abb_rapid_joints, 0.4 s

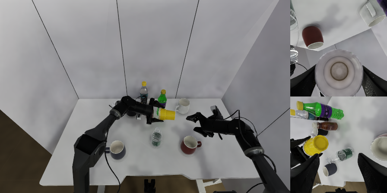R joints 0 65 -60 36 55 25, 297 -204 247, 56 49 -67, -37 -57 -73, 71. L joints -26 114 -102 -61 61 -69, 379 -57 220, 3 -88 -47, 91 -17 39, 71. Camera -96 57 845, 70 -3 -71, -3 -100 1
T_ROB_R: MoveAbsJ [-0.4,65.1,-59.6,36.4,54.8,25.2], vmax, fine, tool0;
T_ROB_R: g_MoveTo 71.2;
T_ROB_L: MoveAbsJ [-25.9,113.9,-102.0,-61.3,61.2,-69.3], vmax, fine, tool0;
T_ROB_L: g_MoveTo 71.4;

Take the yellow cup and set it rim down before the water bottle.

T_ROB_R: MoveAbsJ [-4.6,69.2,-60.1,56.7,54.0,3.0], vmax, fine, tool0;
T_ROB_R: g_MoveTo 70.4;
T_ROB_L: MoveAbsJ [-25.5,113.3,-95.7,-77.2,58.3,-66.4], vmax, fine, tool0;
T_ROB_L: g_MoveTo 69.5;
